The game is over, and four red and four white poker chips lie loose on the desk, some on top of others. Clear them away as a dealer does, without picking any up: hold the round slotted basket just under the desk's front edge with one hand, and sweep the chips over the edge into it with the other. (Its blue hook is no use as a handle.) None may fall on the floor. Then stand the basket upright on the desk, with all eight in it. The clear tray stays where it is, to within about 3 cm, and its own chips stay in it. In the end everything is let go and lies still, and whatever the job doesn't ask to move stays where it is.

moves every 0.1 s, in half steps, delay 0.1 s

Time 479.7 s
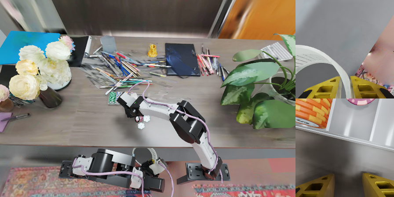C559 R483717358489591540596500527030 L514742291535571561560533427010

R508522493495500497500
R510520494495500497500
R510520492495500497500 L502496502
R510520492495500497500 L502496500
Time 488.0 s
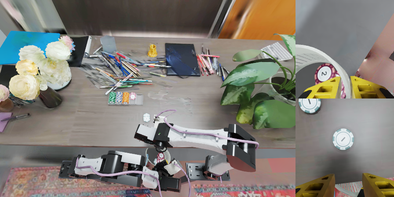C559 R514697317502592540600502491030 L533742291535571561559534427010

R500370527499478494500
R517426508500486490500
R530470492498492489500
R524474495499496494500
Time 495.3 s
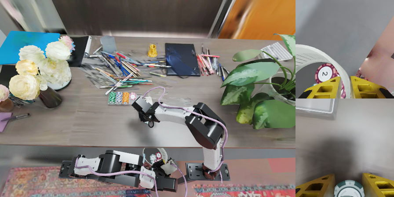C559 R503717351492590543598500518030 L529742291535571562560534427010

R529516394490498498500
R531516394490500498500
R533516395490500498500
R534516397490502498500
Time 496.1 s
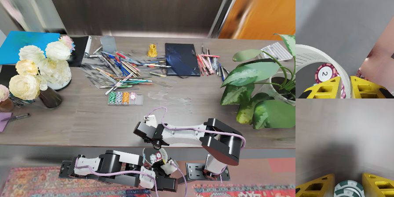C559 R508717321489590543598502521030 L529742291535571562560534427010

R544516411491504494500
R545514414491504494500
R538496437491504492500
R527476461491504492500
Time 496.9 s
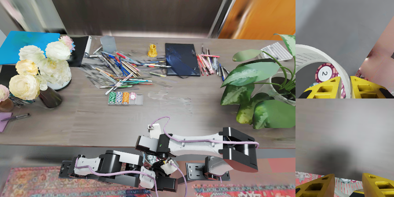C559 R512706311491590542599502516030 L529742291535571562560534428010

R603390516492520490500
R610398511491522486500
R580434501491514486500
R551470491490504488500
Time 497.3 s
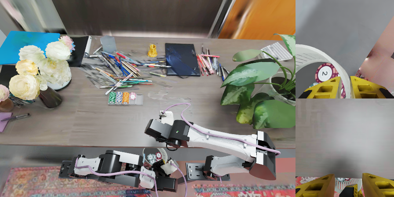C559 R524685318495590544600505501030 L529742291535571562560534428010

R532500484490498488500
R519506486491498492500
R511504488493498496500
R506502489494498499500
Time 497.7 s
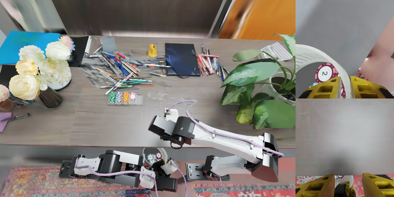C559 R527684317500591542600500500030 L529742291535571562560534428010

R504502491
R503500495
R501500496
hold
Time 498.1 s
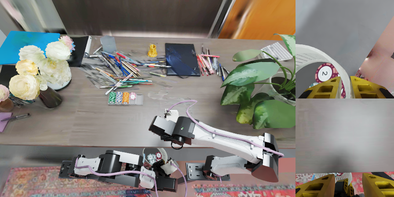C559 R528685316500592540600500501030 L529742291535571562560534428010

hold
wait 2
R523478525 L500500473
R544456550 L501500447
R560434572 L502498425
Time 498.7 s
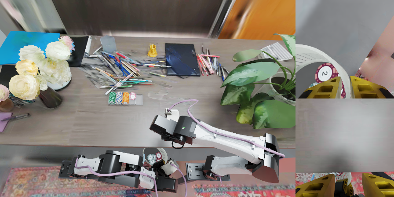C559 R530684318500592540600500500030 L529742290535571562560534427010

R558422574502494500500 L499500418
R552422571500488498500 L489478445
R553428569499486496500 L482458471501492504500
R533452544497486495500 L475422495500494502500
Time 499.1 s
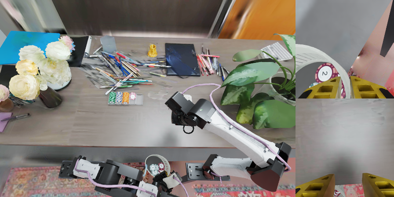C559 R541672331501591541600501495030 L531741275538571559557532425010

R510480521497484495500 L478382506497498495500
R492504500495486497500 L483344503491502486500
R490506500495490497500 L482336500489506483500
R491506502496494499500 L474348498488510487500
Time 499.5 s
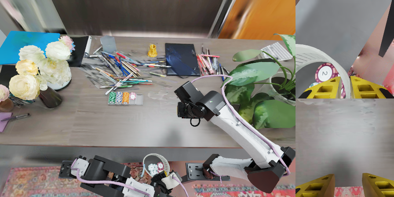C559 R546667335500591541600500499030 L529724275541570558559528424010

R491504504 L466364497487512493500
R491502504 L459376508486514497500
R493498505 L459380520484516497500
R495494505 L454418564488512499500
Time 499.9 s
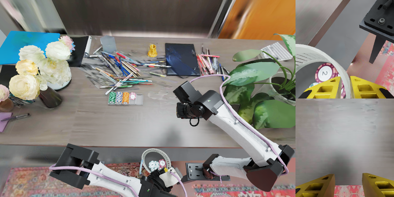C559 R545668335501592538600499502030 L527700275551569552558518420010

R495494505 L454458601493508505500
R497496503 L455498621496508507500
L464512621494510507500
L476506611494514499500
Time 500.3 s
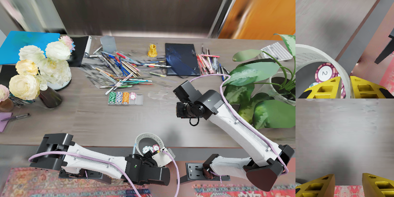C559 R545668335500592539600499502030 L518693293547571552559519422010

L489492610494516490500
L495488607495518487500
L499492608495520485500
L509508573497520485500
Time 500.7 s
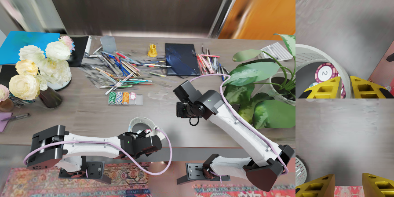C559 R544667335500592539600500502030 L511697316543574552560519423010

L518524539497522485500
L530526504497522485500
L532524493497518485500
L530508492497512483500
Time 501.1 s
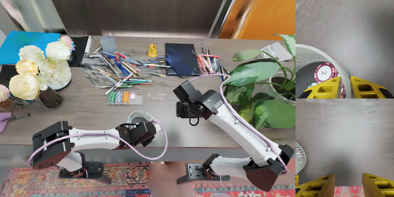C559 R544667335500592539600500502030 L510702324546574550557519420010

L520512492496510489500
L514514491496508491514
L510514490493508492506
L507514487493508494522
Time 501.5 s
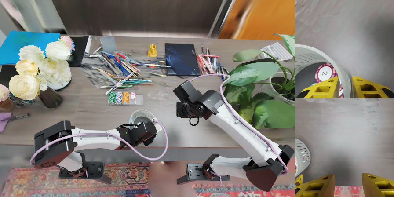C559 R544667335500592539600500502030 L512701325550571551557518420017

L505512487493508496517
L501506484491508496517
L500498482491508496507
L491468478493506496500
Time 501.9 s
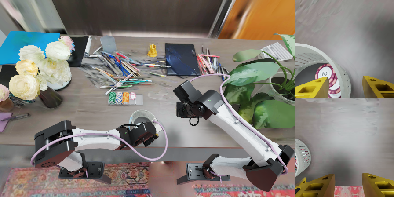C559 R544667335500592539600500502030 L512702324550571549556517419041

L484438472495504497500
L478410469495504495500
L480396469495504493500
L482394471495502495500
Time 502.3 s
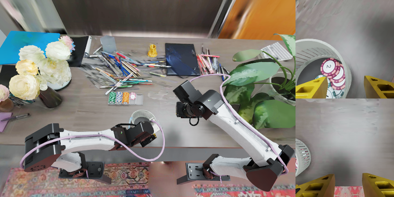C559 R544667335500592539600500502030 L509692322551571549555517418042

L480402471494500499500
L475408472494500501500
L471410471494500501500
L476438478
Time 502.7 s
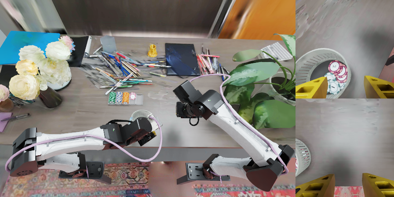C559 R544667335500592539600500502030 L507677319552570548554516418042

L483464484
L488488489
L492492490
L498486491
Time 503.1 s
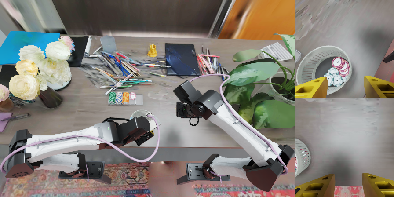C559 R544668335500592539600499502030 L505675317550572548554517418042

L501484494497500493500
L505482495499500494500
L507484497499502494500
L507490497
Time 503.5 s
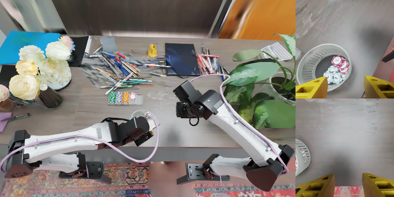C559 R544668335500592539600499502030 L504673317551572548555515418042

hold
hold
hold
hold
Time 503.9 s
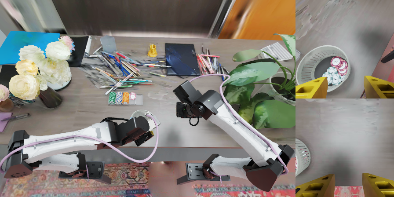C559 R544668335500592539600499502030 L505673317552571547554514417042

hold
hold
hold
hold
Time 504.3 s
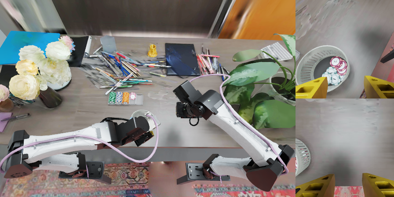C559 R544668335500592539600499502030 L505673316552572546554514417042

hold
hold
hold
hold
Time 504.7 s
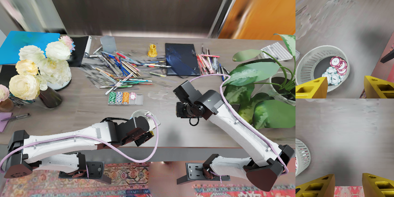C559 R544668335500592539600500502030 L505673316552572546554514417042

hold
hold
hold
hold
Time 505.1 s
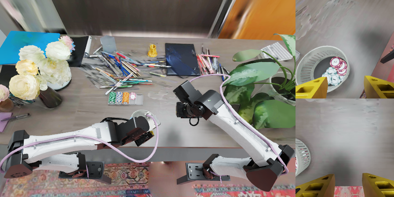C559 R544668335500592539600500502030 L505672316552571547554514417042

done
